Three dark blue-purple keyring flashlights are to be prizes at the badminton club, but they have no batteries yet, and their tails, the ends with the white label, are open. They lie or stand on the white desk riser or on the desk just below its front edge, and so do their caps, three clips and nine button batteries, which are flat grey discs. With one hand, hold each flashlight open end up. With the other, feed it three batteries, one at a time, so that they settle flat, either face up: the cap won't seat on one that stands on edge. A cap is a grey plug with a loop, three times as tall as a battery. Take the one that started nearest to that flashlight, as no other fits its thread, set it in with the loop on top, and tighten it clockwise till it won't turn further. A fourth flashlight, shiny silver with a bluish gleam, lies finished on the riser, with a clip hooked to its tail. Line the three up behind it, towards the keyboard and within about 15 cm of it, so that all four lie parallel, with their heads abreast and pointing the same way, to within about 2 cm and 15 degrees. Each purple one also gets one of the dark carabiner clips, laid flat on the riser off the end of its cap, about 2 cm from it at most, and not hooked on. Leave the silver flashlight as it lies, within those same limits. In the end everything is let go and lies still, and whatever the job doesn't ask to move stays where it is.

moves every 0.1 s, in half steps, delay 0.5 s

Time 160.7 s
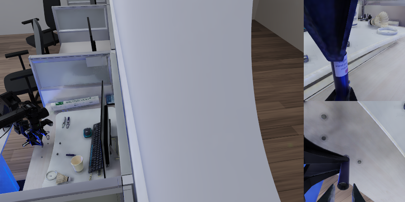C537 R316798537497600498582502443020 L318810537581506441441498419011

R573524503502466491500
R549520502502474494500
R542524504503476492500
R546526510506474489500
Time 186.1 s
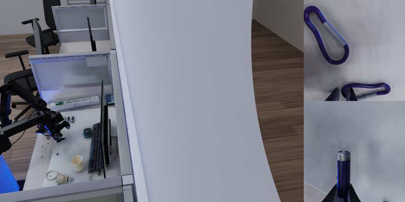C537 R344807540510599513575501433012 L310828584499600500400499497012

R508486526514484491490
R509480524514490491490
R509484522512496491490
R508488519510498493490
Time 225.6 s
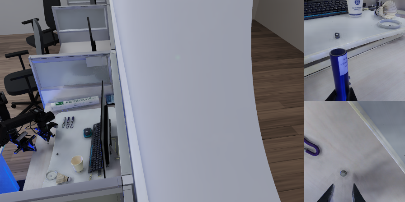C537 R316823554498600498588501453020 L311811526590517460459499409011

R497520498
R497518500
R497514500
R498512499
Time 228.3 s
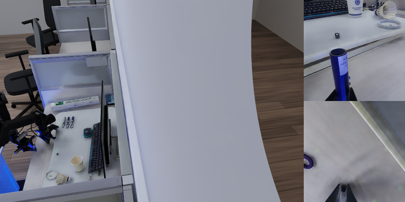C537 R316828555498600498588501453007 L311811526590517460459499409011

R500434480500506500494
R502420474503510500494
R502408468503510500494
R503404467504510498494 L508500516497508498490
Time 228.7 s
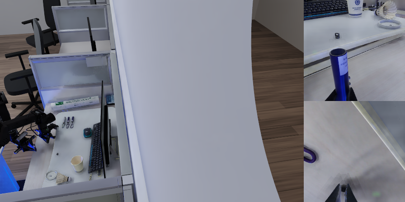C537 R316823554497600497588501453007 L311811526590517460459499409011

R498414466504508498494 L517500528496514495490
R496426469504508498494 L518496529493516492490
R497444478504506498494 L509496514495514494490
R498458476503506500494 L504500511498514493490
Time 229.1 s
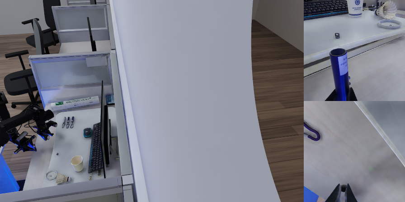C537 R316812551497600497587501450007 L311811526590517460459499409011

R499464472 L507502513499514494490
R499466472 L507502513499514494490
R498470476503504500494 L504500511498512496490
R498474483 L499502504498512496490
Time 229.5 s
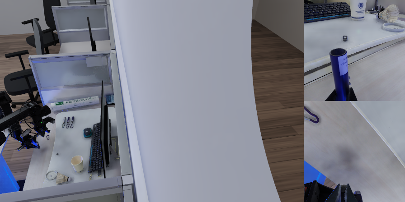C537 R316801546498600498585501447007 L314810532588514454454497411011

R498478486 L501502506498510496490
R499482484 L501502506500508497490
R499484484503502500494 L502502507500508497490
R501482486 L502502507500510497490
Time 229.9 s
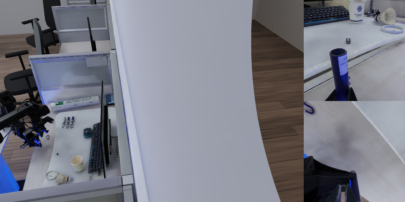C537 R317798541497600498583501445007 L316810535585511448448497414011

R500482490 L499502504500508497490
R499482494 L496504499
R500484497 L494504495
R498484499 L495504496
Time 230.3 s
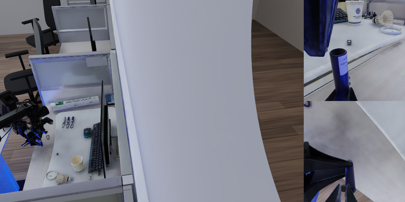C537 R316798538497600497583501444007 L318810537583509445445497417011

R498482499 L497504498
R500482497 L495502496
R500486497 L497502498
R498494499
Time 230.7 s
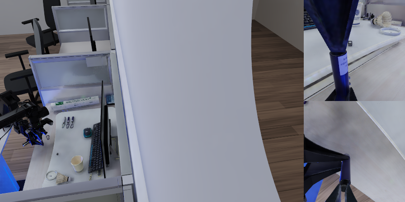C537 R317798537497600497583501444007 L318810538582508443443497418011

hold
hold
hold
hold
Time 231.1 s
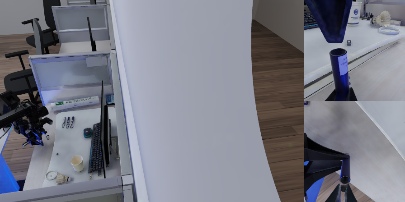C537 R317796537497600499582501443007 L318810538581507443443497418011

hold
R502504501
R502510504
R502514504
R503514502
R503512502
R503506502
R503502502
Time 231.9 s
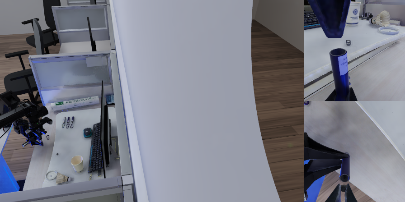C537 R316796537497600499582502444007 L318811538581507442442497418011

hold
hold
hold
R502502501500500500515
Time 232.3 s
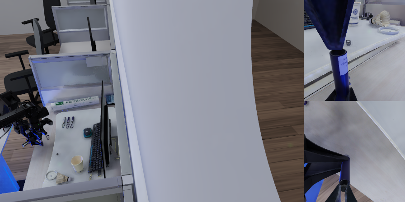C537 R316798537497600498583502444007 L318811538581507442442497418011

R502502501500500500515
R500502500500500500510
hold
hold
hold
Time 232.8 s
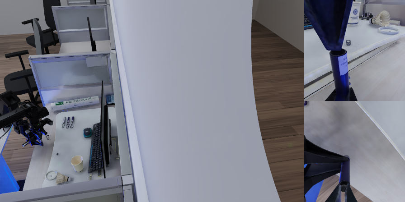C537 R317798537497600499583502444010 L318811538581507442442497418011

R500488500
R500476500
R523482483500500500495
R546496462498500499495
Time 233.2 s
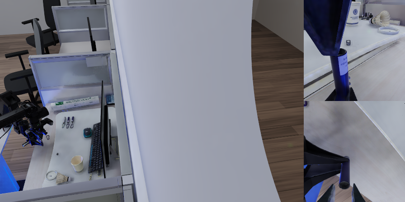C537 R317798538497600499583502444020 L318811538581507442442497418011

R544504466
R546510467
R548516467
R559522459
R540516470
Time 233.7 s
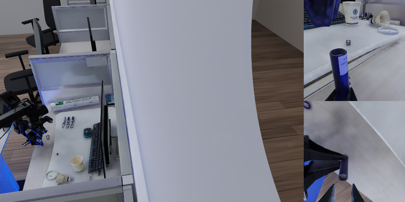C537 R321794536498600501582502443016 L318811538581507442442497418011

R538518474
R541520473500496500500
R548526464
R539520472
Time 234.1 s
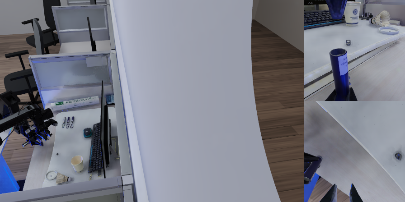C537 R331795529499600501582501443016 L318811538581507442442497418011

R529520485
R523518490
R520520487
R518518486
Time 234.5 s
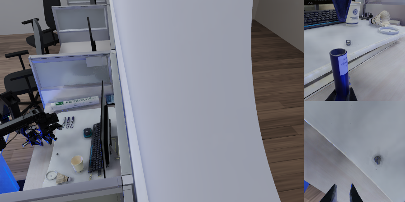C537 R339798523499600501582501443016 L318811538581507442442497418011

R514514491
R511514496499500502500
R510514497
R505518494
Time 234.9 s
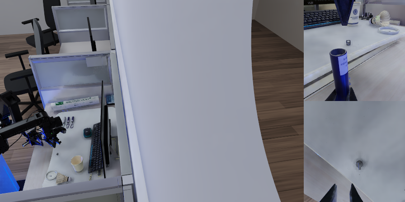C537 R344801520499600501583501444016 L318811538581507442442497418011

R506518492
R506512495
R504506498
R501506498
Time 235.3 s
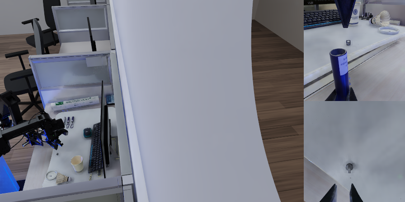C537 R347803519500600501582501443016 L318811538581507442442497418011

R500506500
R500506500
R500504500
hold
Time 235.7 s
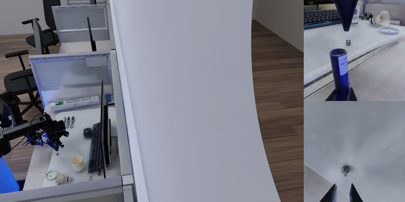C537 R347805517499600500582501443016 L318811538581507442442497418011

hold
hold
hold
hold
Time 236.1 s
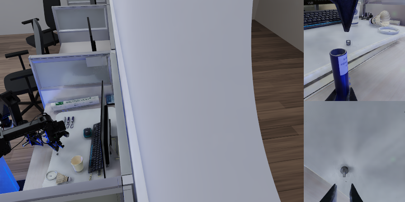C537 R347805517499600500582501443016 L318811538581507442442497418011

hold
R500510500498498503500
R498520499
R496522499496498505500
R502516501
R502510501
R502516501
R502508501
R503500502
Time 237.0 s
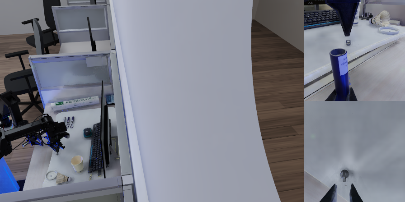C537 R347809517496600499583503444016 L318811538581507442442497418011

R503498502
R503494502
R502492501
R502492501
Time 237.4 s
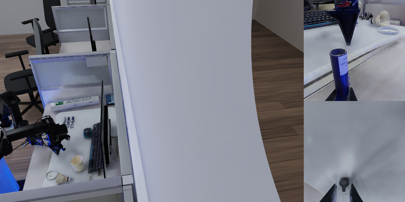C537 R347813517495600498583503444016 L318811538581507442442497418011

R502490501
R502492501
hold
hold
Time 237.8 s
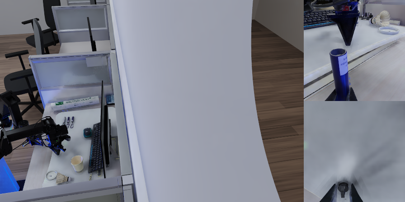C537 R347814517495600498583503444016 L318811538581507442442497418011

hold
R500500500500500500484
R500500500500500500484
hold
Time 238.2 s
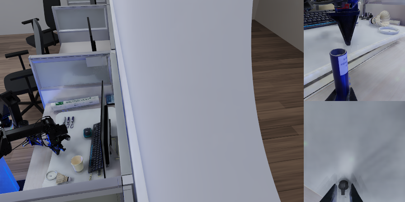C537 R347813517496600499583503444016 L318811538581507442442497418011

hold
hold
hold
R500488500
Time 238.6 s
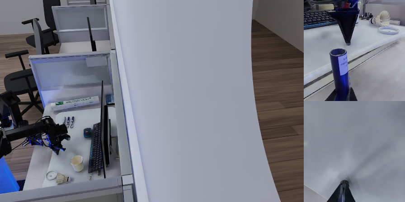C537 R347813517496600499583503444003 L318811538581507442442497418011

R500476500
R488462503500498500498
R474460508499498502498
R456462522499494502498
R444460530500494500498
R447470530499496502498
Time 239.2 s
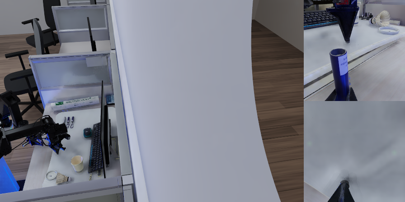C537 R348808518499600500583501444003 L318811538581507442442497418011

R448476531499496502498
R445478529499496502498
R447476527499496502498
R450482529499496502498
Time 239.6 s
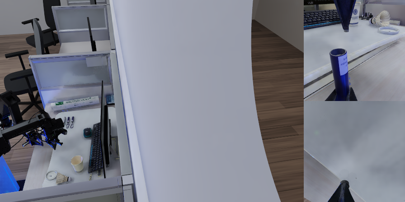C537 R341801522498600500586501448003 L318811538581507442442497418011

R452490523
R457494520497498500498
R472496514
R480498513
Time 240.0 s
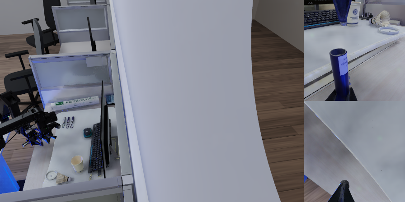C537 R331795529499600501588501452003 L318811538581507442442497418011

R483502509499502502498
R481504511498500503498
R483504509
R486504505
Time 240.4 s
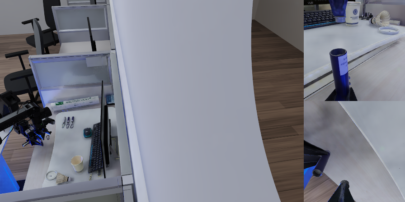C537 R323793534499600500589501455003 L318811538581507442442497418011

R488506503
R486506505
R485504506496500502498
R488502506
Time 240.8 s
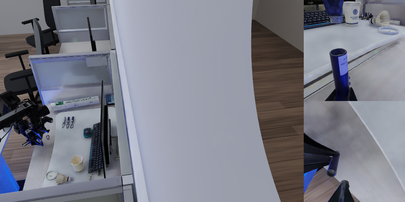C537 R320793536499600500590501456003 L318811538581507442442497418011

R493504502
R498508499
R500508497
R500510497
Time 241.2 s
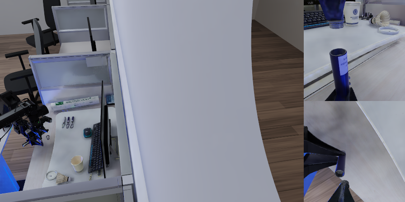C537 R317793537498600499590501456003 L318811538581507442442497418011

R500510497
R500510497
R500508497
R500504497
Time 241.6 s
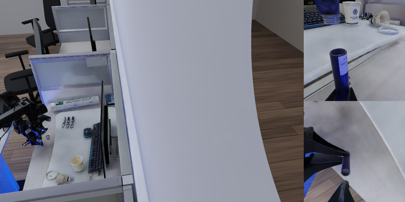C537 R317792538498600499590501456003 L318811538581507442442497418011

hold
hold
hold
hold
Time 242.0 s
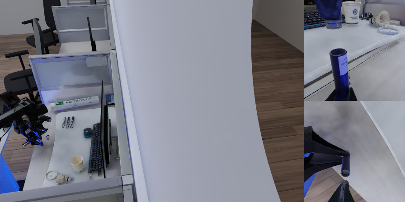C537 R317793537498600498590501456003 L318811538581507442442497418011

R502506501
R503516502
R503520502
R503516502
R503510502
R503512502
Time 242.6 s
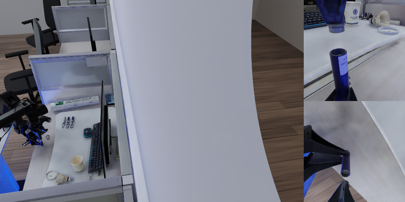C537 R316794537497600497590501456003 L318811538581507442442497418011

R503512502 L502496501
R503506502 L502492501
R504502501501512498498 L503486500
R503502500501524498498 L503486500
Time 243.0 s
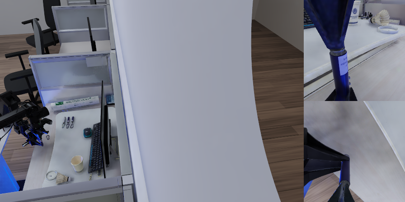C537 R316798537496600497590502456003 L318811537581508442442497419011

R503502500501542498498 L501488498
R502502501501556498498 L501488498
R502504501500564500498 L501490498
R503504500500566500498 L501492498
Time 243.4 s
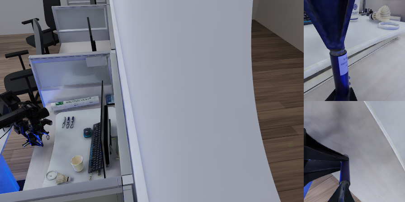C537 R316800537497600497589502454003 L317813538581510442442497418011

R503502500500566500498 L501494498
R502504501500566500498 L500496500
R502504501500566500498 L500496500
R502504501500566500498
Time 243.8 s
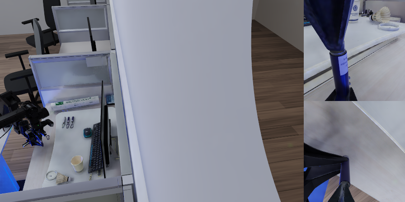C537 R316799537497600498570501429003 L317812538581509442442497418011

R502504501500566500498
R502506501500566500498
R502504501500566500498
R503504500500568500498
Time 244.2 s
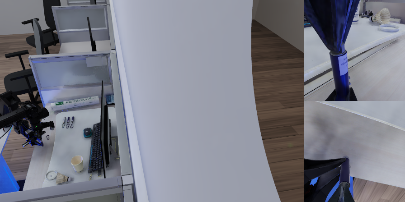C537 R317799538497600499536500407003 L317812538581509442442497418011

R501504498500568500498
R501504498500566500498
R503504500498566499498
R503504500498568499498
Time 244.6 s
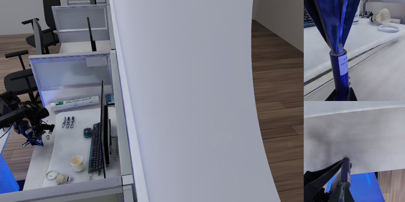C537 R317799538497600500496499400003 L318811538581508442442497418011

R500500500500500500498
R500500500500500500498
hold
R498502499499506502498
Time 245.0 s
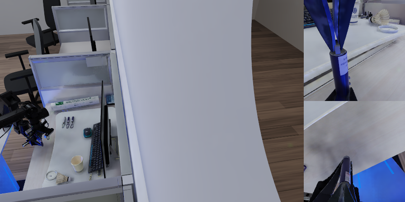C537 R317799537497600500457499410003 L317811538581508442442497419011

hold
hold
hold
hold
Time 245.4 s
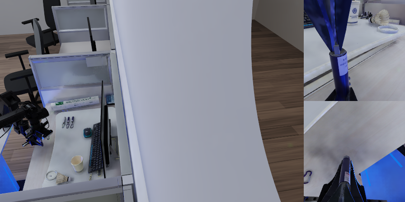C537 R317799538498600500449499414003 L317811538581508442442497419012

R498502499500514500498
R498502499500524500498
R500502500500532500498
R502500501500534500498
R502500501500524500498
R502500501500512500498
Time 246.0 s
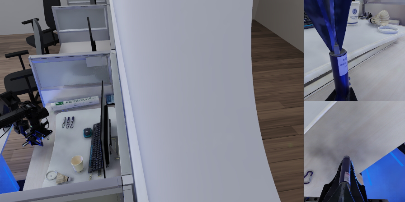C537 R317799537497600500448499415003 L317811537581508442442497419012

hold
hold
hold
hold
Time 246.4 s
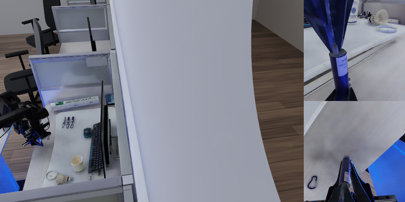C537 R317799537497600500434498425003 L317811537581508441441497419012

R501502498500502500515
R498502499500500500515
R498502499500498500510
L495500494
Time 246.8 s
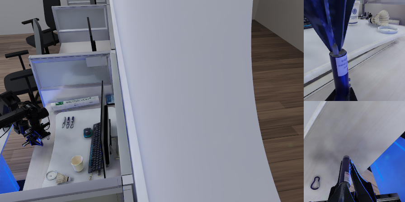C537 R317799537498600500433499426003 L317811538581508442442497419012

L496498495
L496498495
L496498495
R502480501 L496498495
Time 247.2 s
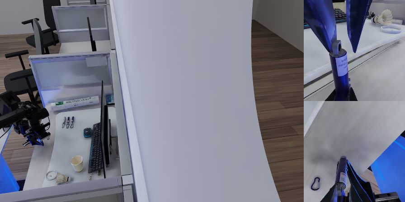C537 R317799537497600500432498427016 L318811538582508444444497417012

R502466501 L496498495
R497456480 L498504496
R492456458501500498500 L499520502505498506490
R489468439498500499540 L506508515516498509490
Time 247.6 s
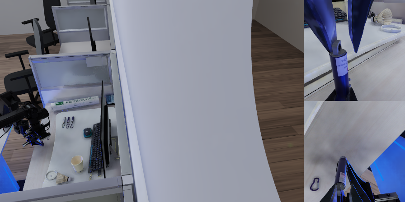C537 R317799537497600500432498427016 L318811538582509443443497418012

R491480430501500498540 L513488525524496511490
R494496430498500499540 L518476532527496511490
R494498432501498498538 L519486535530496513490
R492496431501498498525 L518492536533498516490
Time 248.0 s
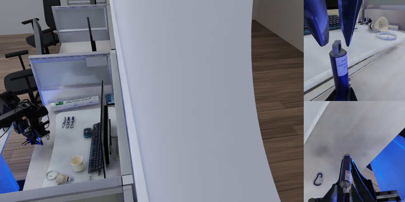C537 R317794535497600500432498426016 L318809537581505442442497419012

R494496432502498497510 L518492536533498516490
R494498432 L520498540533500516490
R494500430 L522506544532500517490
R494500432 L522508544531502516490
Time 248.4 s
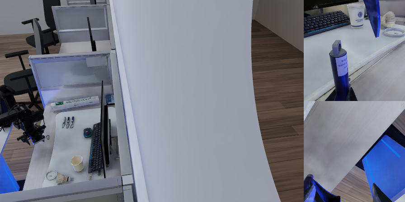C537 R314792520497600499432497427077 L321802542582516445444506418012

R493498434 L520512546531502516490
R492500431 L520512546531504516490
R491500433 L520514546529504515490
R491500433 L522512547531504516490
